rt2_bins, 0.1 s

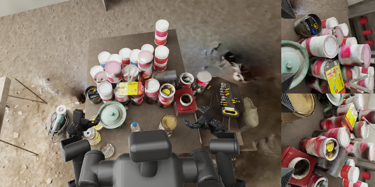R 352 -271 319, 62 48 -61, 63 -77 3, 108. L 374 336 305, 79 -21 -58, -27 -96 -2, 108. Camera -44 13 1443, 43 1 -90, -2 -100 -2

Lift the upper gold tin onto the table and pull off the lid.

0 124 134 128 126 129 141 0 128 128 128 128 128 128 0
